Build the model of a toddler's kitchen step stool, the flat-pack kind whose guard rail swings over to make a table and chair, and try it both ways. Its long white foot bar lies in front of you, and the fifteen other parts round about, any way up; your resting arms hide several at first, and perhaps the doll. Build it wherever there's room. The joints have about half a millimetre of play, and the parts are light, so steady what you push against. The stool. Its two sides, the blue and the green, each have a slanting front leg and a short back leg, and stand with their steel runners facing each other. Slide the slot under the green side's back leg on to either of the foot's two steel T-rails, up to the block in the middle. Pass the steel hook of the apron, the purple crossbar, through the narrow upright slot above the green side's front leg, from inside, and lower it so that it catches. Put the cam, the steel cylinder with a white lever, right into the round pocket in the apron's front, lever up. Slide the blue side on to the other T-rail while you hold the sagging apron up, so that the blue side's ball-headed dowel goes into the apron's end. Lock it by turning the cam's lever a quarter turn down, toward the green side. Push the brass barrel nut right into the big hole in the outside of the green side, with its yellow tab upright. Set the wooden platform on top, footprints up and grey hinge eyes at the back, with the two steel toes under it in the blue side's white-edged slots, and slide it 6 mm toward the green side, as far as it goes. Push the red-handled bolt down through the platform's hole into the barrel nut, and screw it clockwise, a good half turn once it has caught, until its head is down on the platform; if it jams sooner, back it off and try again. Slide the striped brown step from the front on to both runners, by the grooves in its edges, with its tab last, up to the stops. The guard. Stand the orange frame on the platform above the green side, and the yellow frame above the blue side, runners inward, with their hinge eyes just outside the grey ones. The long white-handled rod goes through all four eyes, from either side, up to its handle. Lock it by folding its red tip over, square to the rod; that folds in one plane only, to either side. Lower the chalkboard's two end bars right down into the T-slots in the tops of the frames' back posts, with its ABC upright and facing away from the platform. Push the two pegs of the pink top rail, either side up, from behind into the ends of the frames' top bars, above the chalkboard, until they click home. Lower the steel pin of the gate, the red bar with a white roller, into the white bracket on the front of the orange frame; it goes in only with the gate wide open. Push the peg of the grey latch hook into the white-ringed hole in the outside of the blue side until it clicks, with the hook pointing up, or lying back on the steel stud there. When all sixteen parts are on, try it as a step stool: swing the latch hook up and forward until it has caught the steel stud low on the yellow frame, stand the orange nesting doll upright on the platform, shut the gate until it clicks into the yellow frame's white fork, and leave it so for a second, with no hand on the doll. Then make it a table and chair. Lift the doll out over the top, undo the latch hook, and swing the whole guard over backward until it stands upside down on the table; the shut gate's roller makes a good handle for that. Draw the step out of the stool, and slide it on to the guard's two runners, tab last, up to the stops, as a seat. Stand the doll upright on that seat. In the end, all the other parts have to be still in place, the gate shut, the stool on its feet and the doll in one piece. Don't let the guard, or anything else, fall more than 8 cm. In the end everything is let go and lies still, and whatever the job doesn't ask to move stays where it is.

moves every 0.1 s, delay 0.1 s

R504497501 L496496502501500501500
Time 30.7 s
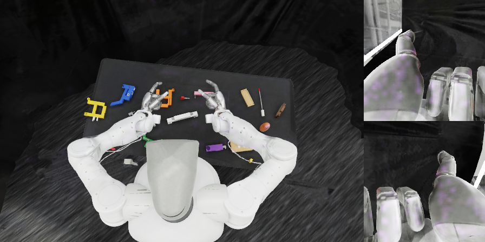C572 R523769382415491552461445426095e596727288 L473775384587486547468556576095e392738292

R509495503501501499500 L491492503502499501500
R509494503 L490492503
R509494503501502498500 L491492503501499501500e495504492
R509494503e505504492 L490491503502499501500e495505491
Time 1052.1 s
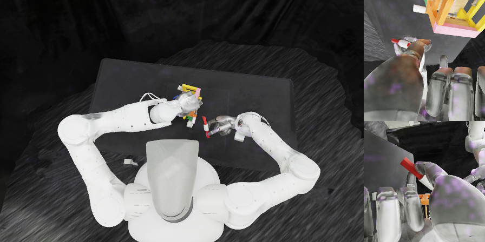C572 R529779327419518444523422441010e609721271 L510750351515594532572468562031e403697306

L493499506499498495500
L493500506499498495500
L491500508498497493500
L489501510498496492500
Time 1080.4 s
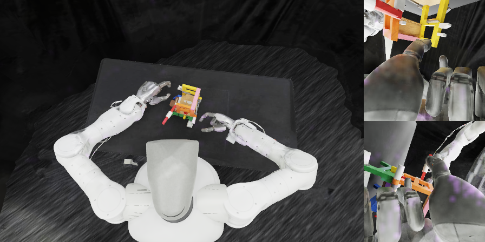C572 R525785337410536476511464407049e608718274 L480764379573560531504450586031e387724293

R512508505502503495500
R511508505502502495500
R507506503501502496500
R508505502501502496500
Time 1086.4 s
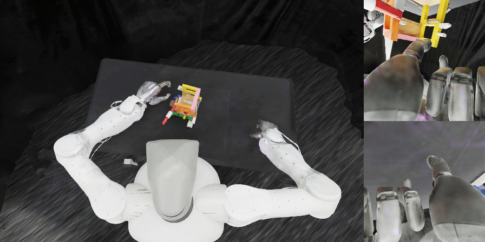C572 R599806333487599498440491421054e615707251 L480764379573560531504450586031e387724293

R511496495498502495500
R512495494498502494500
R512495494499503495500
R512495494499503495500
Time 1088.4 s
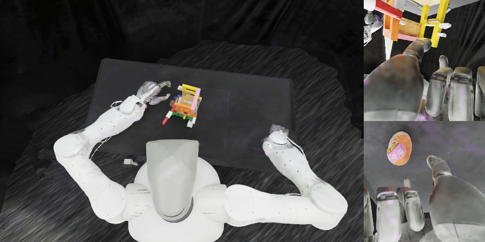C572 R613799325508599491431499427054e616703243 L480764379573560531504450586031e387724293

R504498498499500499500
R502499498
hold
hold
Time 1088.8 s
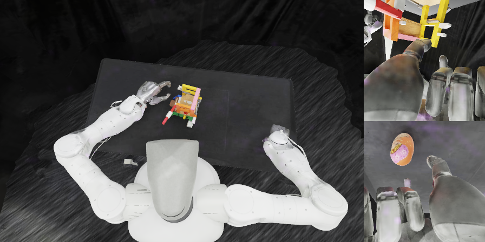C572 R614798324509599490431499427054e616703242 L480764379573560531504450586031e387724293

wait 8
R501500499499497499500
R501501498499493497500
R502501497498488496500
R502502495496485495500
R502502495496484494500
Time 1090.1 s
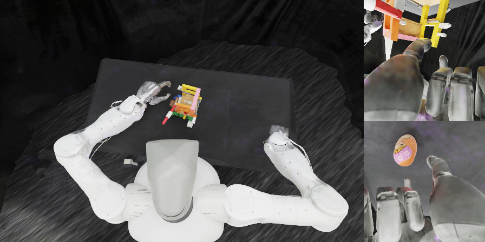C572 R615799323516598489442500419054e616703241 L480764379573560531504450586031e387724293

R502502495497484494500
R502502495496484494500
R502502494496484494500
R505502495497486495500
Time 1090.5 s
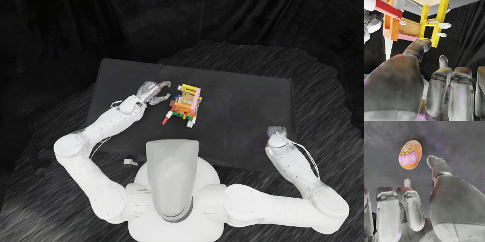C572 R616799321528595489463500407054e615702240 L480764379573560531504450586031e387724293

R507504495497488496500
R509505496498493498500
R510506497
R510505497
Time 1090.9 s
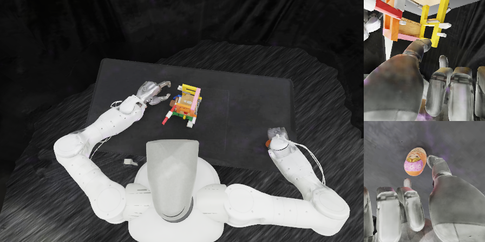C572 R619801319534594490476498403054e615702239 L480764379573560531504450586031e387724293

R505503498
R502502500500500500494
R501503500500500500494
R500503501500500500489
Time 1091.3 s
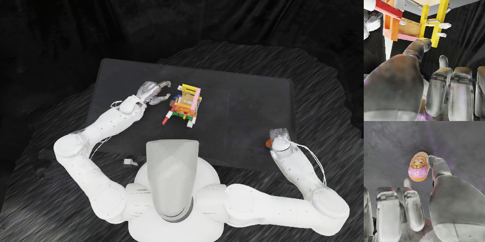C572 R621802319534594490477498403052e615702239 L480764379573560531504450586031e387724293

R499502501500500500492
R498501501500500501494
R498501501
R499500501500500500462
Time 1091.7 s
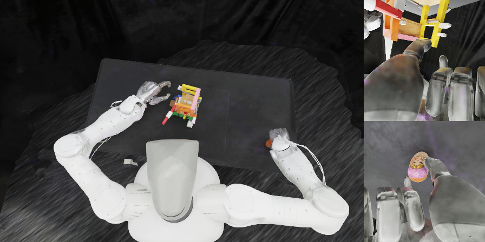C572 R621803319533594490476498403039e615702240 L480764379573560531504450586031e387724293

R499500500500500500463
R500500500500500500476
R500500500500500500476
R500500500500500500476
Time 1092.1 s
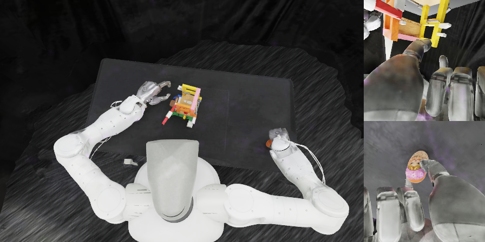C572 R621803319533594490476498403028e615702240 L480764379573560531504450586031e387724293

R500496500
R500492500
R500488500
R500486500
R500486500
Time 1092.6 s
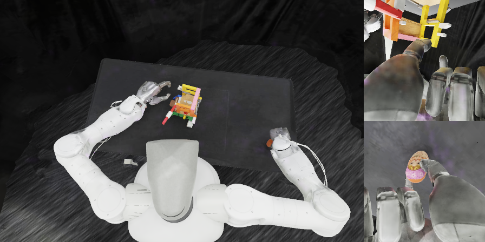C572 R621799319533594490476498403028e615701238 L480764379573560531504450586032e387724293

R500491500
R500493500
R500492500
R501494500
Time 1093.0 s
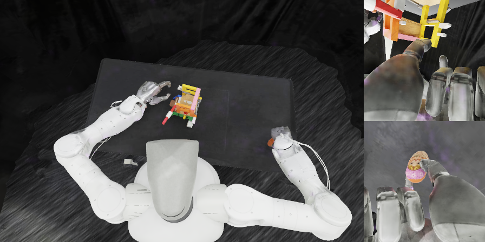C572 R621795319533594490476498403028e615700235 L480764379573560531504450586032e387724293

R500498500
hold
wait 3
R498496504500499500490
R495492507
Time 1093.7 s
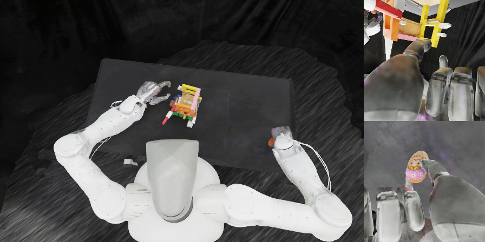C572 R621794319533594490477498403028e615700235 L480764379573560531504450586032e387724293

R494492507501498501490
R493493507
R493492508500499501490
R492492509500498501490
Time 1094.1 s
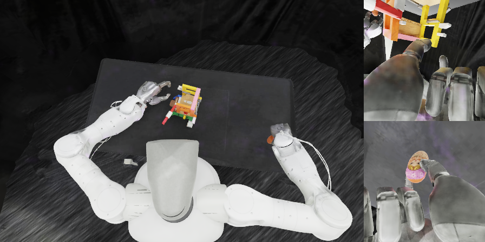C572 R618791322533594491479498402028e615700235 L480764379573560531504450586032e387724293

R492492508
R492491508500498501490
R492491509
R492492508501499501490
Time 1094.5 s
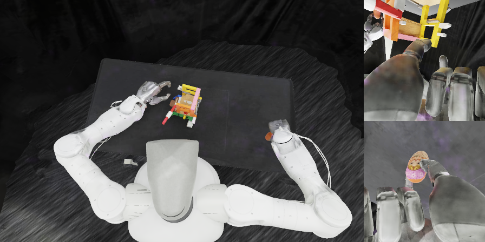C572 R615787326532594492481498402028e615701236 L480764379573560531504450586032e387724293

R491493508501498501490
R492493509
R491493509500498501490
R491493508
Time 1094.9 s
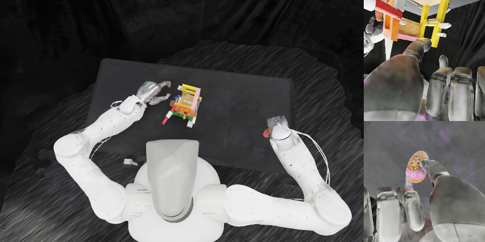C572 R612784330531595494483499401028e615701238 L480764379573560531504450586032e387724293

R491493508500498501490
R491493509
R491493509500498501490
R492493508
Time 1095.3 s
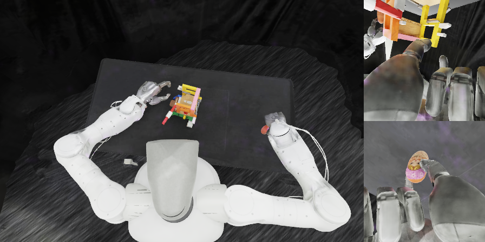C572 R608781334530595494486499401028e615702240 L480764379573560531504450586032e387724293

R492494508500498501490
R491494508
R491493508501498501490
R491493508
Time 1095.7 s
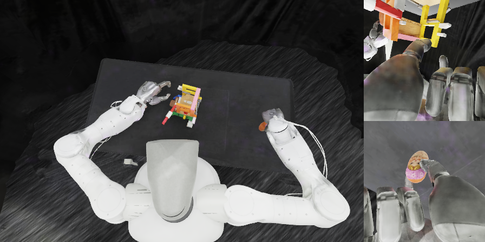C572 R605778337529595496488499401028e616702243 L480764379573560531504450586032e387724293

R490493508500498501490
R490493509
R490493509500498501490
R492494508
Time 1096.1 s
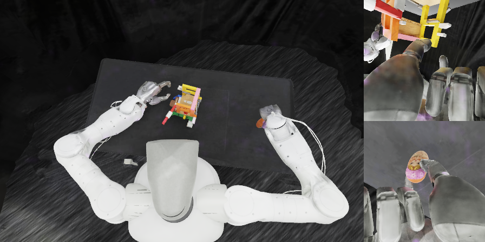C572 R601775341528596497491499400028e616703245 L480764379573560531504450586032e387724293

R491494507501498501490
R490494507
R490494508500498501490
R490493508
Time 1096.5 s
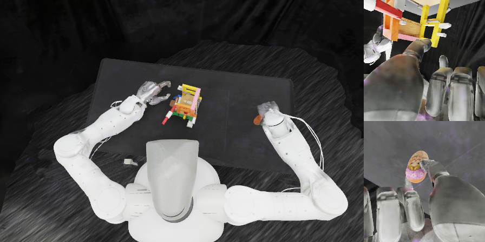C572 R598772344528596498493500400028e615703248 L480764379573560531504450586032e387724293

R490493508500498501490
R490493508
R490494507500498500490
R491494507501498500490
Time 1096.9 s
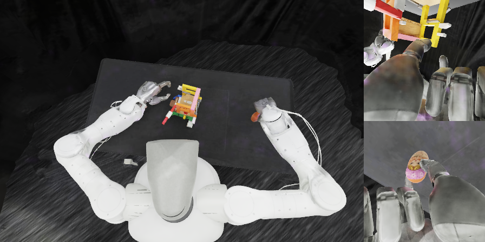C572 R593769348527596499496500400028e615704251 L480764379573560531504450586032e387724293

R491494507501498501490
R490494507500498501490
R489494507500498501490
R489493507500498501490
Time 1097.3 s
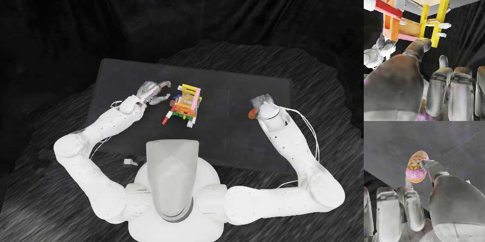C572 R590767351526597501499501400028e615704254 L480764379573560531504450586032e387724293

R489493507500498500490
R489494507500497500490
R490494507
R491494507500498501490
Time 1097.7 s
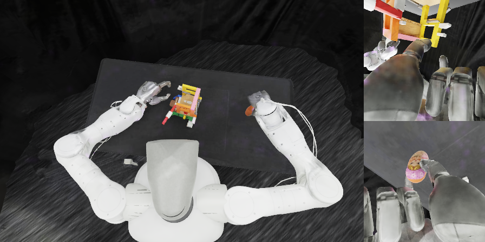C572 R585764354526597502502501400028e614704258 L480764379573560531504450586032e387724293

R490494507
R489494506500498500490
R489494506501498500490
R489494506501498500490
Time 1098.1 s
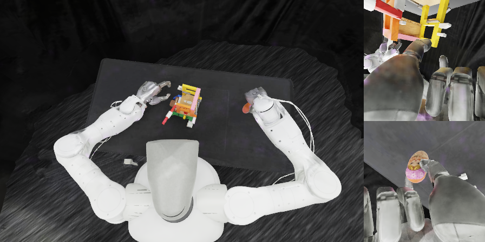C572 R581762357525597503505501400028e613704261 L480764379573560531504450586032e387724293

R489494507500498500490
R489494507500498501490
R488494506500497501490
R489494505
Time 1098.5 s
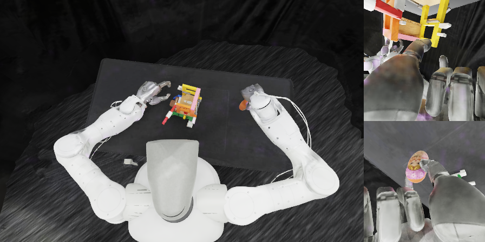C572 R577759360525597504508502400028e612704265 L480764379573560531504450586032e387724293

R489494506500498500490
R489494506
R488494505501498500490
R488494505501497500490
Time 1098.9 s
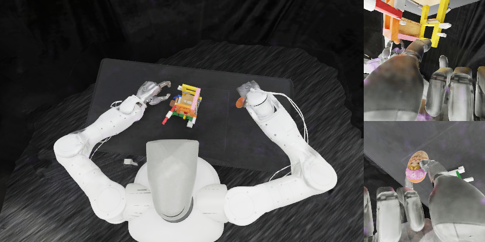C572 R572756362524597505510502401028e611704269 L480764379573560531504450586032e387724293

R488494506
R488495506500498501490
R488495506500498501490
R489495505500498500490
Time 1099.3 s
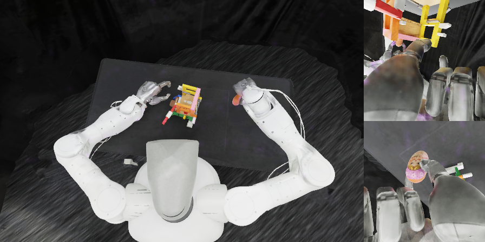C572 R567754365524597506514503401028e610704272 L480764379573560531504450586032e387724293

R489495504500497500490
R488494504
R488494505500498500490
R488495505501498500490
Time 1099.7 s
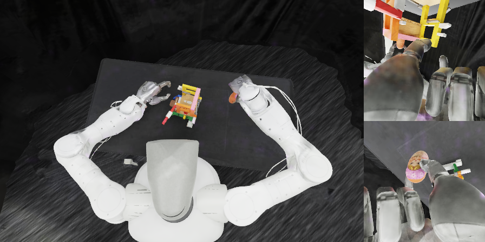C572 R562752367524597507517503401028e608703275 L480764379573560531504450586032e387724293

R487495504501497500490
R487494504
R488494505500498500490e494492509
R489495504500498500490e495491508
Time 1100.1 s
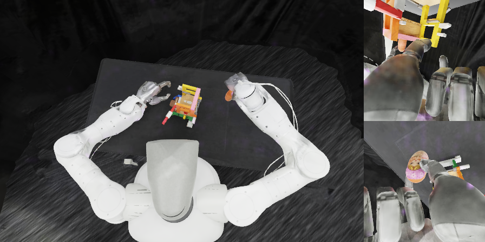C572 R557750369523597509520504402028e606703279 L480764379573560531504450586032e387724293

R488496504500497500490
R487496503
R487496503500498500490
R487495504501497499490
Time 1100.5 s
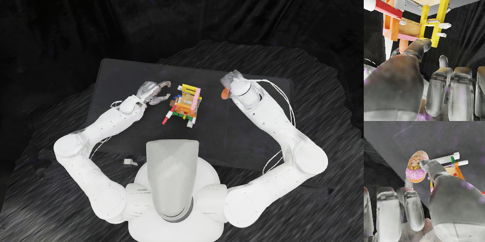C572 R552748371523597509523504403028e604701282 L480764379573560531504450586032e387724293

R487495503501497499490
R487496503
R487496503500498500490
R488496503e494491506
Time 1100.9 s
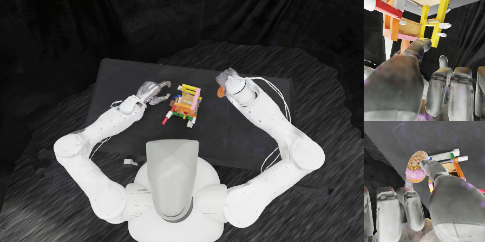C572 R547746372524596511527505404028e602700286 L480764379573560531504450586032e387724293

R488496502500497500490e494490506
R487496502501497500490
R486497502500497500490
R486496502500497499490
